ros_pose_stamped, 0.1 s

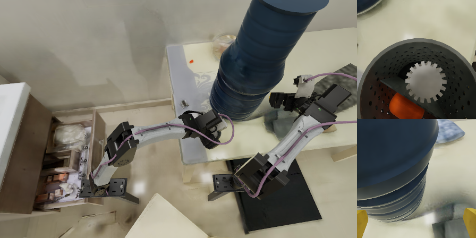R 276 -478 695, 85 -1 -53, -1 -100 0, 94. L 203 -200 486, 20 -48 -85, -91 -41 2, 76. Camera -139 -33 1286, 48 -2 -88, -4 -100 0
right_pose: {position: {x: 0.2758, y: -0.4782, z: 0.6946}, orientation: {x: 0.874, y: -0.005, z: 0.485, w: 0.001}}
right_gripper: {position: 0.0944}
left_pose: {position: {x: 0.2034, y: -0.1995, z: 0.4862}, orientation: {x: 0.809, y: -0.521, z: 0.224, w: 0.154}}
left_gripper: {position: 0.0761}

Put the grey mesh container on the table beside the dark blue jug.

right_pose: {position: {x: 0.2758, y: -0.4781, z: 0.6946}, orientation: {x: 0.874, y: -0.004, z: 0.485, w: 0.001}}
left_pose: {position: {x: 0.1970, y: -0.2427, z: 0.4829}, orientation: {x: 0.788, y: -0.545, z: 0.236, w: 0.164}}
left_gripper: {position: 0.0692}
